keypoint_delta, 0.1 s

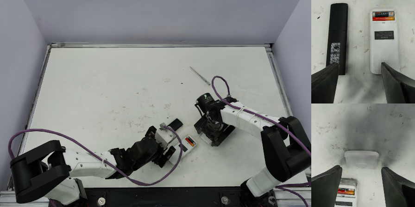R 208 924 397, 15 97 17, 69 2 -72, 62. L 29 889 344, 63 50 60, 67 4 -74, 69. Camera 947, 0 86 51, 100 0 0

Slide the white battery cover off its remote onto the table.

R500498500495498506501500499 L483501527507480499517485496
